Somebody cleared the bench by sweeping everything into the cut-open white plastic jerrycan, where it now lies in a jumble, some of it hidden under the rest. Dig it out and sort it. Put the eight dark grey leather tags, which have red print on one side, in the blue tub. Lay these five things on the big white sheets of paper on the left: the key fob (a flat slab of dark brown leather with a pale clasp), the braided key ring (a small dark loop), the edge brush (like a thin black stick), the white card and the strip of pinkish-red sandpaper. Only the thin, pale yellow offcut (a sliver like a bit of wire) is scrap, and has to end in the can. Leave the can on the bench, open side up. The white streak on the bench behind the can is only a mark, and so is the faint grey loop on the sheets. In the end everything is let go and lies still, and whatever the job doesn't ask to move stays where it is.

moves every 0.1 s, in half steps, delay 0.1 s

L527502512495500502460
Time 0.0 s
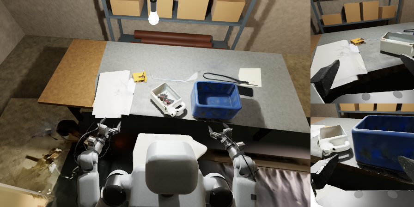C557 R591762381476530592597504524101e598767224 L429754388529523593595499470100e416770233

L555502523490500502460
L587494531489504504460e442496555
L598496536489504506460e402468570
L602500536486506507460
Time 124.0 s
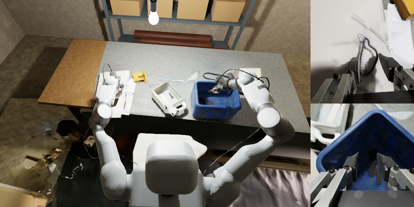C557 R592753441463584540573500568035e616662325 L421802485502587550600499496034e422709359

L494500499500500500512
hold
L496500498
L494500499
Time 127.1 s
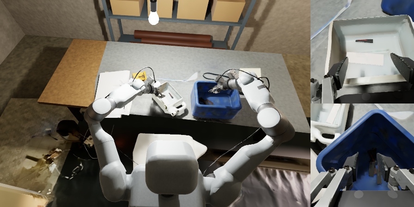C557 R592753441463584540573500568035e616662325 L509781456553577537557500418073e424688358

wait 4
L516518509
L528536520500502500500
L542552523500504500500
L542558532500504500500
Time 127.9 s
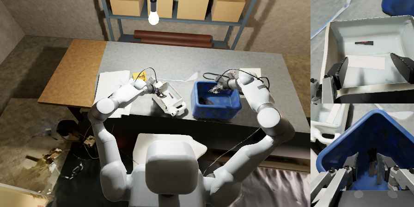C557 R592753441463584540573500568035e616662325 L513786459553576536557500418073e428692360

L544560533499504502500
L543560535
L541558536502502501500e566580515
L538560537502504501500e573590509
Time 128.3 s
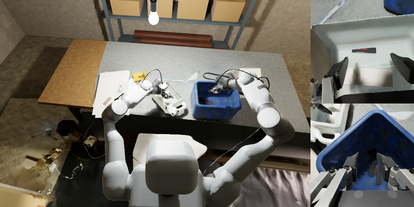C557 R592753441463584540573500568035e616662325 L523797465554577535554500416073e442704365

L536556532
L532550530501500498500
L515538520
L500528515
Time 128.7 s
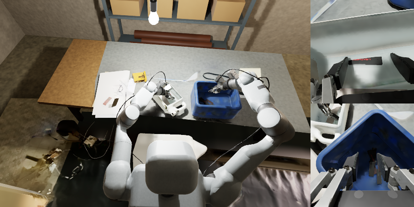C557 R592753441463584540573500568035e616662325 L531808470556576533551500414073e456718365

L492516507
L496516498
L498516495497500501468
L501510494497500501468e500518496
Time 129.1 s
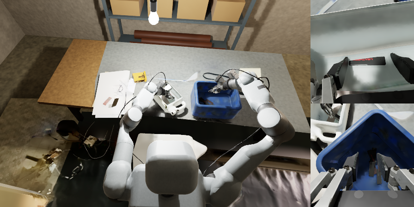C557 R592753441463584540573500568035e616662325 L531809472555576535552501415069e460723364

L498512495497500501477
L498514495496498498480
L498514495497500501480
L496514494497500503480
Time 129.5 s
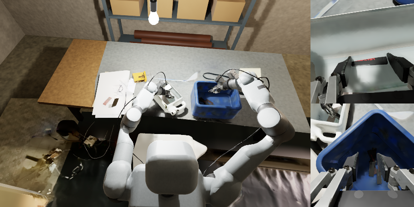C557 R592753441463584540573500568035e616662325 L531809472556575534552501414062e460725364

L496514494
L498512495
L498512495
L498512495
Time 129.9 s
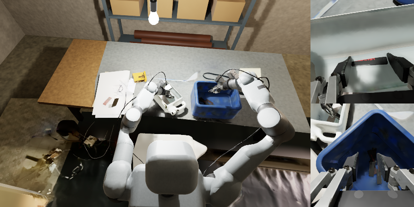C557 R592753441463584540573500568035e616662325 L531809472555576534552501415062e460725364

L498512495
L498512495
L498512495
L496512494
L496512494
L498512495
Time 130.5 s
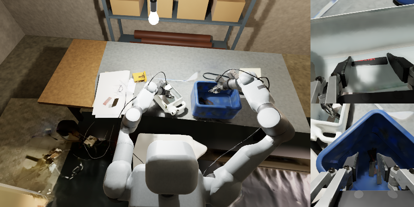C557 R592753441463584540573500568035e616662325 L531809472555576534552501415062e460726364

L498512495
L498512495e499494502
L498512495e499494502
L496502494
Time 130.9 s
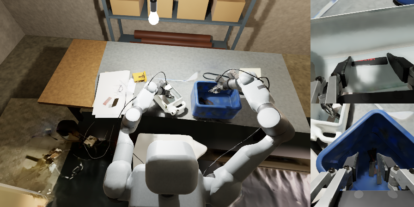C557 R592753441463584540573500568035e616662325 L531809472555576534552501415062e459726364

L494490493
L489490475495504506490
L489488462495508511490
L490494458494510513490
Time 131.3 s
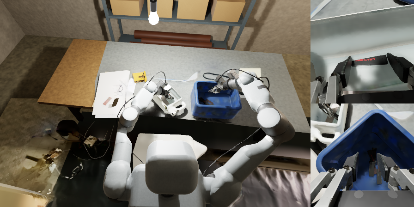C557 R592753441463584540573500568035e616662325 L529809469553579531551500414062e455723364

L494500460495508511490
L499500478498506505490
L502502490
L501502498500502500514
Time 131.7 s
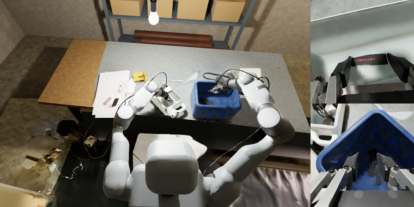C557 R592753441463584540573500568035e616662325 L527809463550583527548500412062e450720365

L501502498500500500513
L501500498500500500511
L502496501
L499496502
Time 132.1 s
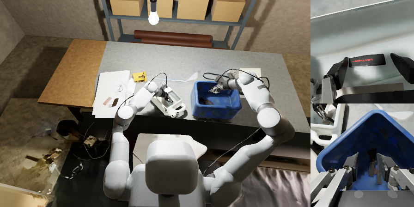C557 R592753441463584540573500568035e616662325 L527809462550583526547500412074e450720365

L498496504
L498496504
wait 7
L499484497
L495470496
L495466496499488502473
L498472490498478504473
